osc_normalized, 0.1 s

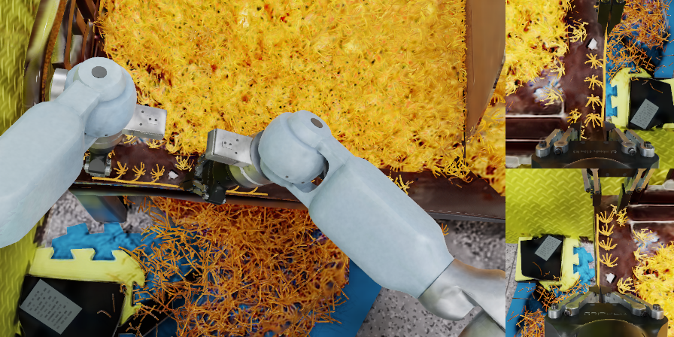R 491 110 10, 15 56 -81, 97 -26 0, 3. L 542 231 35, 4 16 -99, -97 26 0, 31. Camera 114 58 1286, 29 -5 -96, -17 -99 0

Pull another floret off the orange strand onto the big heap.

[-0.007, -0.011, 0.004, -0.002, 0.003, 0.002, 1.00, 0.000, 0.000, 0.000, 0.000, 0.000, 0.000, 0.39]
